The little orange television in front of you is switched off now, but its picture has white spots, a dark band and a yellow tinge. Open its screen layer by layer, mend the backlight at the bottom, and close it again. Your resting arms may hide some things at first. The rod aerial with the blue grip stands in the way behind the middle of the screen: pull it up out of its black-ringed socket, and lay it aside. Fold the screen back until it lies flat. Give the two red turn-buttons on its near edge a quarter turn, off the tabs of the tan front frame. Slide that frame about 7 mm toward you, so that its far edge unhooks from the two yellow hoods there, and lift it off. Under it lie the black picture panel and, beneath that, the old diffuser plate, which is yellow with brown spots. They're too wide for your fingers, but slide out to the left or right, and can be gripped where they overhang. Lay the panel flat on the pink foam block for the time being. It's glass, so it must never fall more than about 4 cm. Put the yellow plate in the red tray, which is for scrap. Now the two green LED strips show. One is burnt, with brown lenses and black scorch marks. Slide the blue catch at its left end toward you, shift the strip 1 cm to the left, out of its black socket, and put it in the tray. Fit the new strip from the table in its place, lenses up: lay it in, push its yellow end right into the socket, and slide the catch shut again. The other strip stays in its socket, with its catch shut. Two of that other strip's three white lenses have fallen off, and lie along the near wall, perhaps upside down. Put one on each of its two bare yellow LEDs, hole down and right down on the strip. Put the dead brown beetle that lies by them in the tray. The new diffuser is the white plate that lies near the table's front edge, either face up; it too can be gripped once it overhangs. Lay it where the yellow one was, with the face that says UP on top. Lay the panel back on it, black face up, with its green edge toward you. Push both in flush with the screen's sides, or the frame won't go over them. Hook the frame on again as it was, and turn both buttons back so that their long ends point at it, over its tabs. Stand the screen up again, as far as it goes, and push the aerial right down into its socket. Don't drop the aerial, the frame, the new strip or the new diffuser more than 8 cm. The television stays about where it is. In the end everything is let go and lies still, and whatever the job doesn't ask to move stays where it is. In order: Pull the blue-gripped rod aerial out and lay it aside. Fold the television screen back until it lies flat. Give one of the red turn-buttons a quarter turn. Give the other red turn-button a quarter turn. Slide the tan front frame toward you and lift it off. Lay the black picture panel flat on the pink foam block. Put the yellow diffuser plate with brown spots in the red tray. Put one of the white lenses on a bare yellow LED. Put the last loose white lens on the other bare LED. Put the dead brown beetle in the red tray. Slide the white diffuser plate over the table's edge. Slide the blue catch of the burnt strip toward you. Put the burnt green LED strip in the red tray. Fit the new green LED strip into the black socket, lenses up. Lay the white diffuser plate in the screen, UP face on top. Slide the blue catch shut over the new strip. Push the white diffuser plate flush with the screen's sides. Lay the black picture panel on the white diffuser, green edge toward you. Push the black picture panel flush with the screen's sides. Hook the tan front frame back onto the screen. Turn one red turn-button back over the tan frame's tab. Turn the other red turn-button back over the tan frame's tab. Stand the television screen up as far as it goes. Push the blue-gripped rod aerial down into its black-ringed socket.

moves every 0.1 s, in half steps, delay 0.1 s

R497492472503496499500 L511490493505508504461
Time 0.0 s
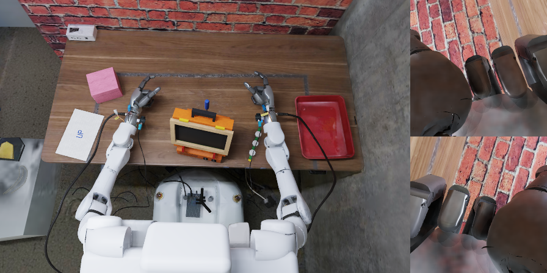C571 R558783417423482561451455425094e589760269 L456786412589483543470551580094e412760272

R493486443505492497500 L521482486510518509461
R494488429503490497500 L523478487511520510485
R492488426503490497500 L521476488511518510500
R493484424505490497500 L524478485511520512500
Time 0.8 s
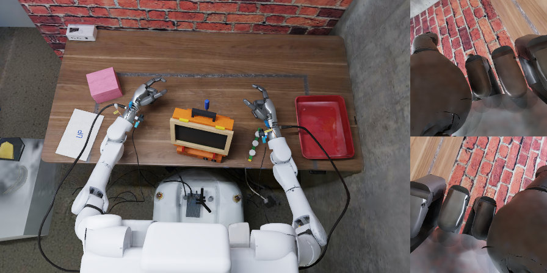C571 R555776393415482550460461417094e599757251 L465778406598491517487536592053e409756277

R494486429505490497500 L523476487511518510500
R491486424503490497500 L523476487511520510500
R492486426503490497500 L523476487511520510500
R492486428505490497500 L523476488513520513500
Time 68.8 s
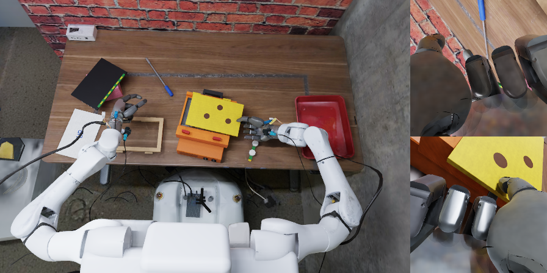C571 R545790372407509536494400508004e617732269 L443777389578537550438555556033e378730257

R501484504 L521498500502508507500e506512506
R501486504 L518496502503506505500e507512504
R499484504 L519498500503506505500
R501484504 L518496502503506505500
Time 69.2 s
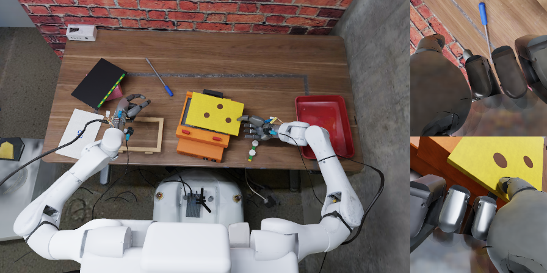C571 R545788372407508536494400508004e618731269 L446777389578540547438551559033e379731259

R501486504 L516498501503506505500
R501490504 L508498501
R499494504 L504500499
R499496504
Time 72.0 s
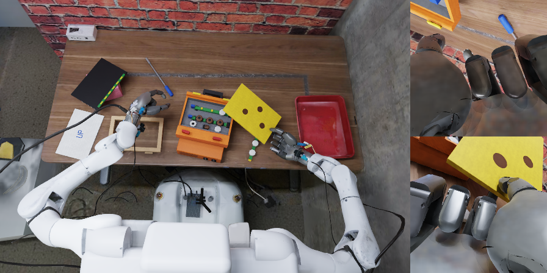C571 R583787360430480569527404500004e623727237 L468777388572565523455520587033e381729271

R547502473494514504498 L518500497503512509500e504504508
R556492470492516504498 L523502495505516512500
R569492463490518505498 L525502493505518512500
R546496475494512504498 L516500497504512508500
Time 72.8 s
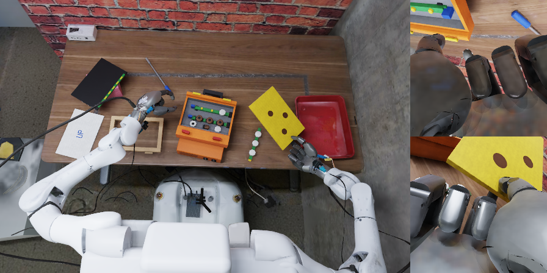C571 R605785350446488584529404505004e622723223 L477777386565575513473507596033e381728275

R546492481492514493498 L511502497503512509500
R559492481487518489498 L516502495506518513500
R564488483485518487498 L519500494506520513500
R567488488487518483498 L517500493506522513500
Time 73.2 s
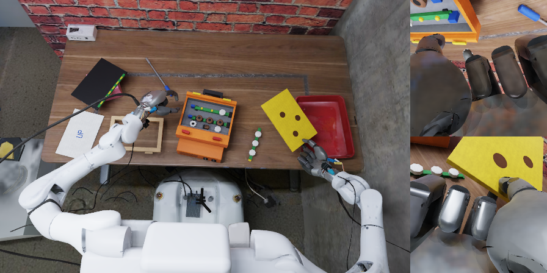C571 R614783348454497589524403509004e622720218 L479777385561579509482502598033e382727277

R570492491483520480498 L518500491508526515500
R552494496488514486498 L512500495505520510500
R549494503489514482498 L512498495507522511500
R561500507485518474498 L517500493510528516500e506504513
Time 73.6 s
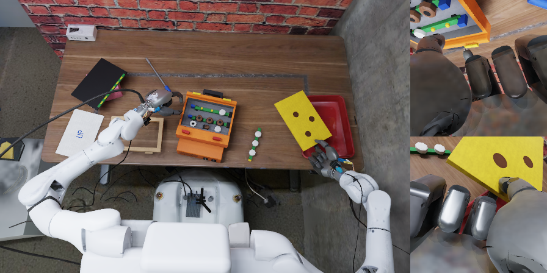C571 R626782346465511593514402516004e622717215 L483777383555584503499497600033e382725280

R540496507491512482498 L512498495505518510500e508506509
R536500512491510482498 L513496494506518506500
R554510515487514475498 L514498490509526511500
R565510525487518468498 L515498486510532514500
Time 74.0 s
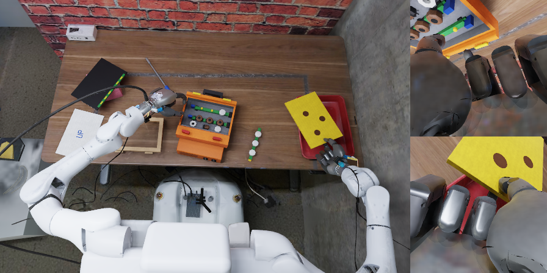C571 R637782348478523595501403524004e623715217 L486777380547588499516492598033e383725282

R562514531487518468498 L514496488511534512500
R531510521492510480498 L508496496506520506500
R522518518494506485498 L508496496508520507500
R532534517493508483498e511480537 L510498489511528510500
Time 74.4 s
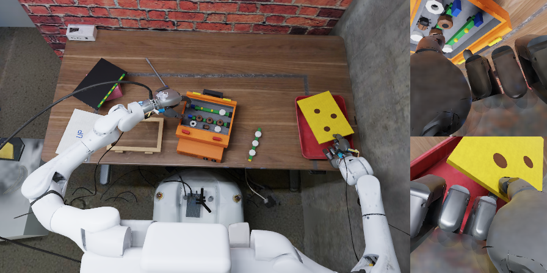C571 R647785353492533594487406531004e625713224 L488777378540592496536488593033e384724285

R525544512496506486498e510482535 L514496483511534510500
R508552501496502492498 L511494487511534510500
R501554490 L506494487512534508500
R501538496 L506492487513536506500
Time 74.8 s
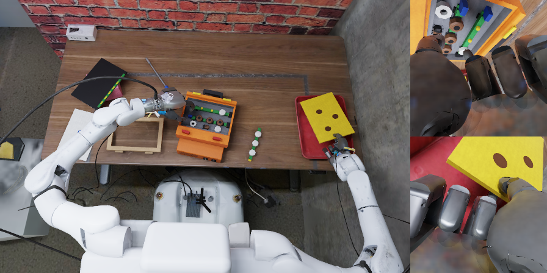C571 R650794355498535593481408534004e627711229 L490777373531595495560484578033e387723291

R502526501 L505492485511536506500
R502522501 L507492485511536506500
R503512499500500500526 L506492487513534504500
R503504499500500500526e497514497 L509490486513534504500
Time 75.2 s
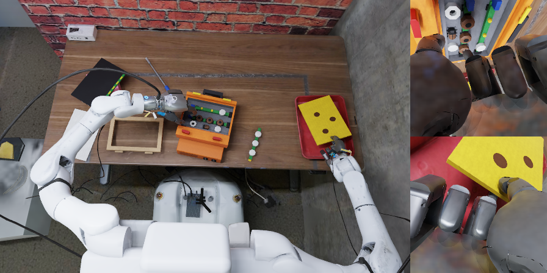C571 R650798355498536593481408535006e627711231 L490777369526597496577482561033e390722297

R504500501500500500518e497512497 L507492492508520502500
L506492502502506501500
R507492473 L503498503
R510486449
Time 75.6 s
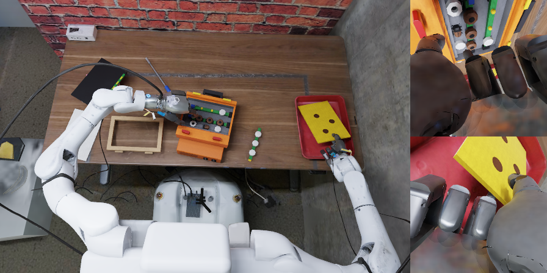C571 R650797354498535594481408534025e626713230 L491776368523597497584481550033e393721301

R512490456
R507480473
R504470482
R506470483
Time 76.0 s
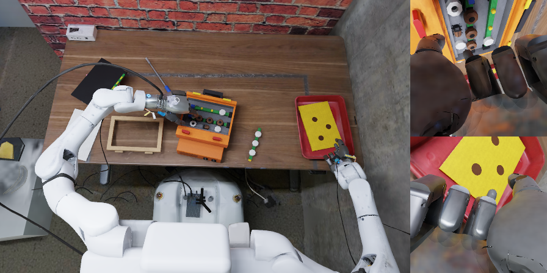C571 R652793348498535593482408534025e625713222 L491776368523597497584481550033e393721301

R505476485e501480484
R502482486e504476489
R502486488
R501488490
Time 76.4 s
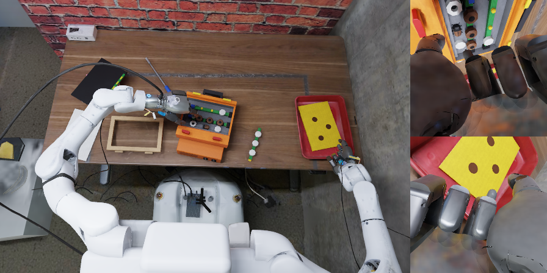C571 R652788345498535594481408534025e625710219 L491776368523597497584481550033e393721301

R503488490
R503490490
R503490490e502478494
R501494492e503478497
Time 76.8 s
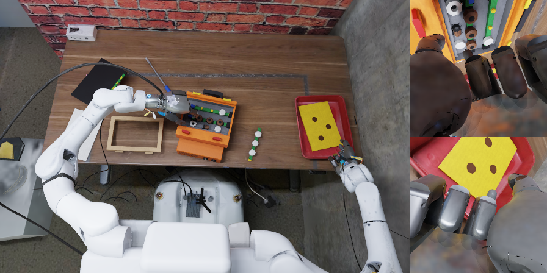C571 R653785344498535594482408534025e625709218 L492776368523597497584481550033e393721301

R500500494
R499504497
hold
hold
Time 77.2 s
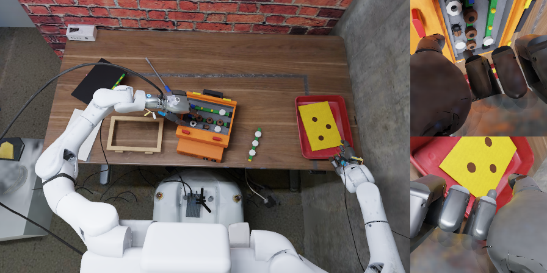C571 R653785344498535594481408534025e625707218 L491776368523597497584481550033e394721302

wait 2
L527496513506508500500
L553494526512514502500
L565488527513516500500
L567490520513522500500
L572496513515528501500
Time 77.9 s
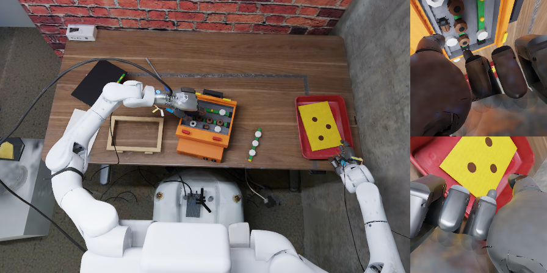C571 R653785344498535593481408535025e625707218 L500775372522598502589479541033e401721308

L553494505509520499500
L549498497506522500500
L548512495509528505500
L561516482508534507500
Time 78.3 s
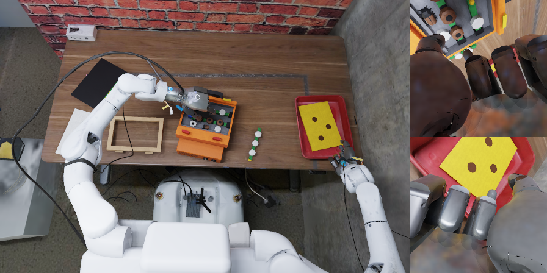C571 R653785344498536593481408535025e625707218 L510777373522597506594478524033e412720316

L557516481508534509500
L533510488504520506500
L525512489504516508500
L516524490505516512500
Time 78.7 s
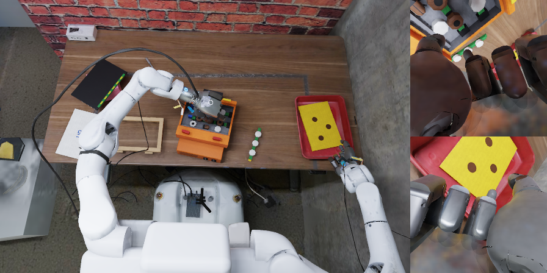C571 R653785344498536593481408535025e625707218 L519781370517598507598483504033e426715323

L522524484505518512500e542466520
L513512492502510507500e521470513
L500516500503506509500
L500518500503506509500
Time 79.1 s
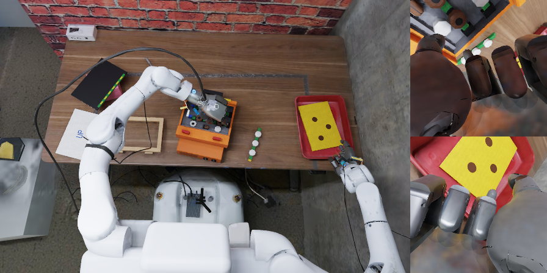C571 R653785344498536593481408535025e625707218 L522785368511599508599489496033e433711326

L506516496503508509500
L506514496501506509500
L503512497502506507500
L503514497502506507500e521478507
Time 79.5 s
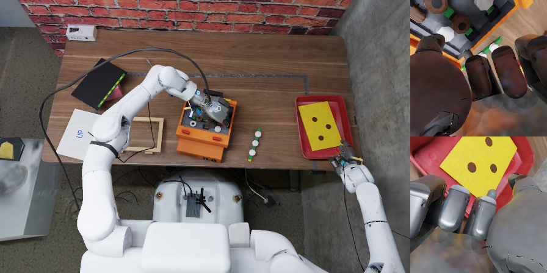C571 R653785344498536593481408535025e625707218 L523788368506599510599495491033e437709327

L504514495502506507500e521476507
L496510501502504507500
L496504501
hold
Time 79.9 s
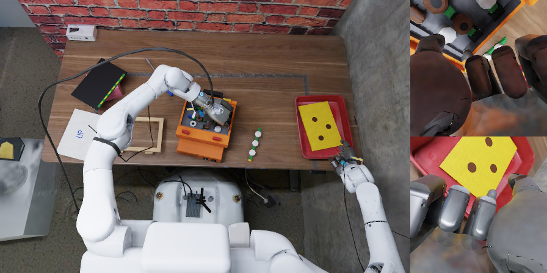C571 R653785344498536593481408535025e625707218 L524789367504599510599497489033e440706328

hold
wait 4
L500516500
L501532498
L501540496502500501500
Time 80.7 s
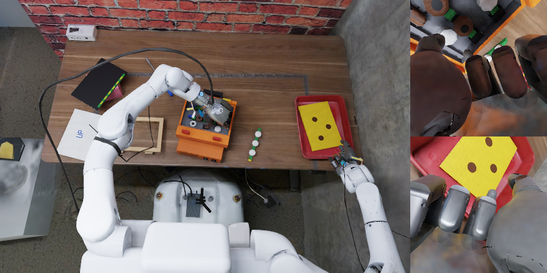C571 R653785344498536593481408535025e625707218 L523791368503599510599498489033e440707328

L500540494
L502530494
L501522496e511500499
L501516498e510498501
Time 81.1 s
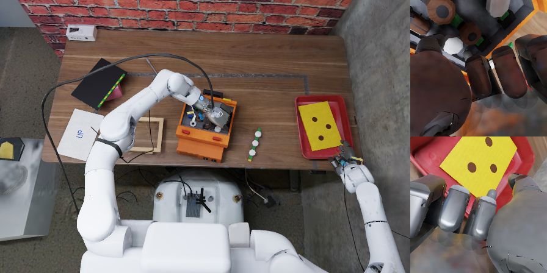C571 R653785344498536593481408535025e625707218 L524797367504599510599497489033e441709327

L496516501
L497510501499500502477
L502504501500500500477
L500502500500500500490
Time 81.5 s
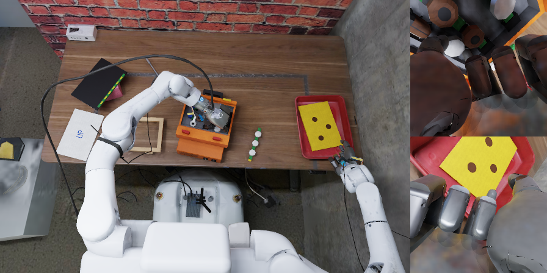C571 R653785344498536593481408535025e625707218 L523799367503599510599498489025e442709327

L500502500500500500490
L500502500500500500490
hold
hold
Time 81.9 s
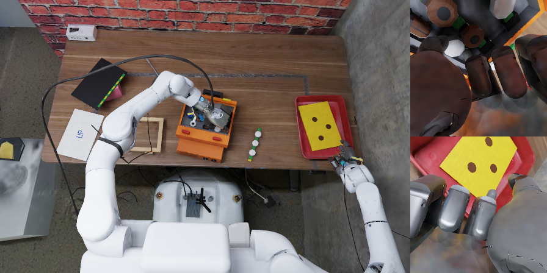C571 R653785344498536593481408535025e625707218 L523799367503599510599498488025e442709327

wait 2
L500490500
L500478500
L500452500
L500432500
L501450503
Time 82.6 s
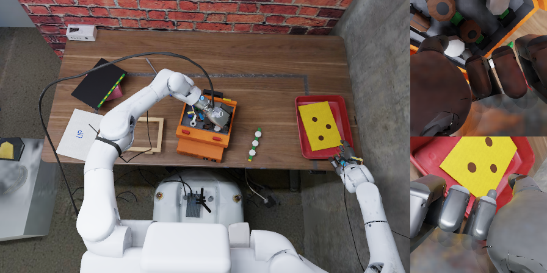C571 R653785344498536593481408535025e625707218 L523794366502599510599499489025e441707327

L500478506
L499496502
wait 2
L482468511491490495490
L465440524485478489490
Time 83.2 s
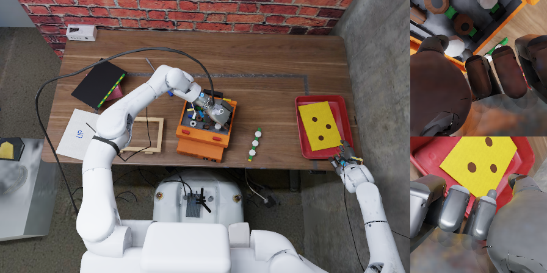C571 R653785344498536593481408535025e625707218 L523789366503600509599498489025e439705328

L462444557492470491490
L470462572499470496490
L482474561501476498490
L483484564506474500490
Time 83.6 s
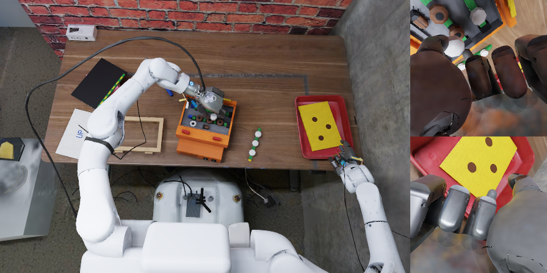C571 R653785344498536593481408535026e625707218 L518780376507600505600493507025e433703328

L484494568510468503490
L480506556508464502490e446512486
L476512541505464504490e440518483
L462520526503464505490
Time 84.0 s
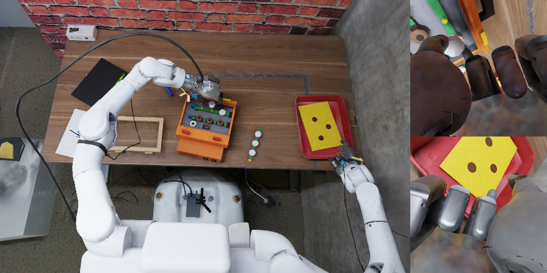C571 R653785344498536593481408535026e625707218 L514779390502599512594494533025e425705326

L467518512499466502490
L478510503498480499490
L482508496496484499490
L480506496496482499490
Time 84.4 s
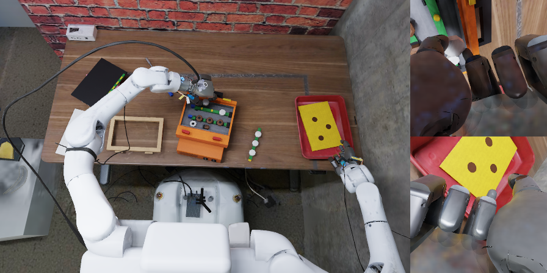C571 R653785344498536593481408535026e625707218 L509782391499599511588495548025e416709322

L476508496496482501490
L483508494496486501490
L490508497498490499490
L492512498500494500490
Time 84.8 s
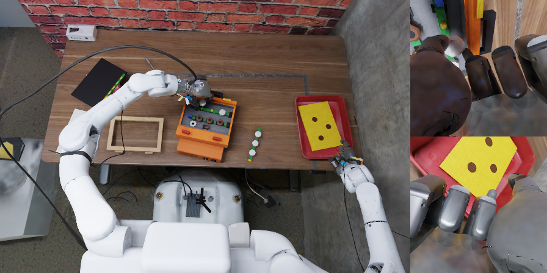C571 R653785344498536593481408535026e625707218 L506783391498600509582496557025e411711319

L493514496498494499490
L494514498
L496510499
L498504499
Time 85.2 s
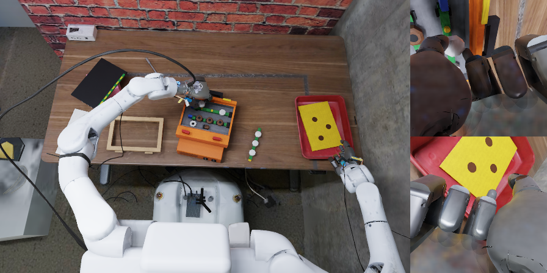C571 R653785344498536593481408535026e625707218 L505785391498600508580497559025e410712318

hold
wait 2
L497510501
L499518502501498498490
L500524500
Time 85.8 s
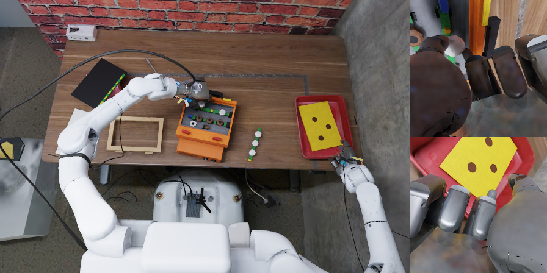C571 R653785344498536593481408535026e625707218 L505786391498600509580496560025e410713318

L501526498
L500526500500498500490
L503522499
L503514497
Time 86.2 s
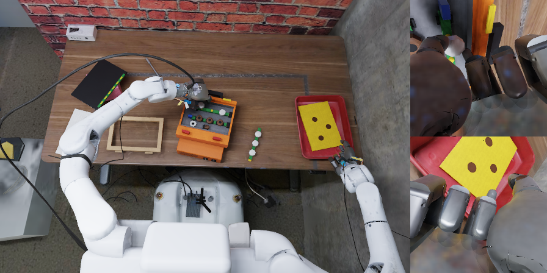C571 R653785344498536593481408535026e625707218 L504791392498600509579496561025e410715317

L503512497
L500514500
L501516498
L501510498
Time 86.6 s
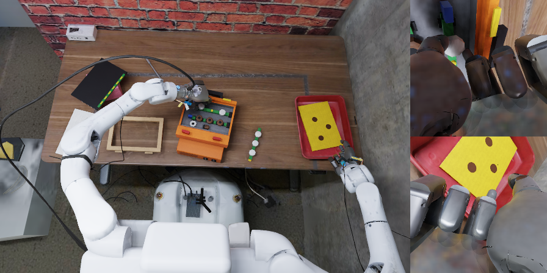C571 R653785344498536593481408535026e625707218 L504793391499600509579496561025e411716317

hold
L502502501
L502506501
L503508499
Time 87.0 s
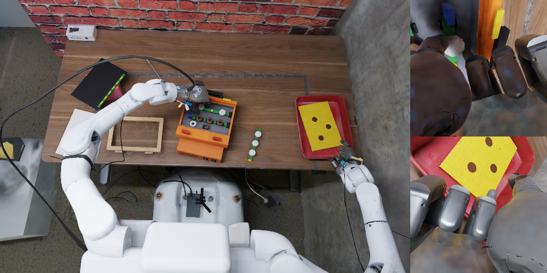C571 R653785344498536593481408535026e625707218 L504794391499600509579496561025e411716317

L501510498
L501506498
hold
hold
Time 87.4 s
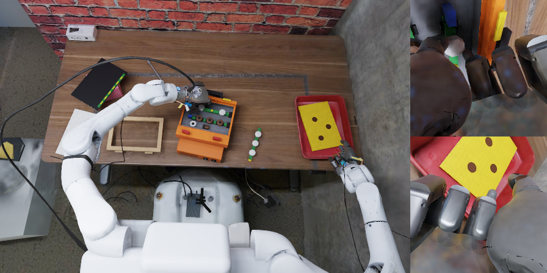C571 R653785344498536593481408535026e625707218 L504795391499600509579496561025e411717317

hold
L502502501500500500514
L502502501500500500514
L502502501500500500509
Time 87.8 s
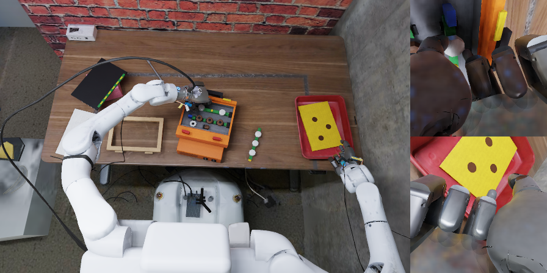C571 R653785344498536593481408535026e625707218 L505796391499600509579496561029e411717317

hold
L500492500
L500484500
L502472501
